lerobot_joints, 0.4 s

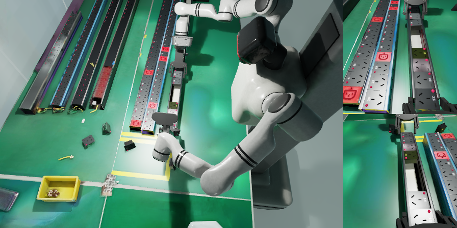R joints 28 90 -86 -43 -101 -90 71, 322 -262 70, 1 57 -82, 100 -1 0, 61. L joints -36 -92 124 67 85 59 257, 326 70 64, 0 -62 -78, -100 0 0, 59. Camera 262 546 1014, 6 -51 -86, -99 -11 0
{"right_j1.pos": 28.3, "right_j2.pos": 89.5, "right_j3.pos": -86.0, "right_j4.pos": -42.5, "right_j5.pos": -101.3, "right_j6.pos": -89.7, "right_j7.pos": 70.6, "right_grip.pos": 98, "left_j1.pos": -35.5, "left_j2.pos": -92.0, "left_j3.pos": 124.3, "left_j4.pos": 67.4, "left_j5.pos": 85.1, "left_j6.pos": 59.0, "left_j7.pos": 257.0, "left_grip.pos": 96}

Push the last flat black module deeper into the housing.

{"right_j1.pos": 28.3, "right_j2.pos": 89.5, "right_j3.pos": -86.0, "right_j4.pos": -42.5, "right_j5.pos": -101.3, "right_j6.pos": -89.7, "right_j7.pos": 70.6, "right_grip.pos": 33, "left_j1.pos": -33.5, "left_j2.pos": -91.4, "left_j3.pos": 123.3, "left_j4.pos": 64.2, "left_j5.pos": 83.6, "left_j6.pos": 60.0, "left_j7.pos": 263.0, "left_grip.pos": 96}
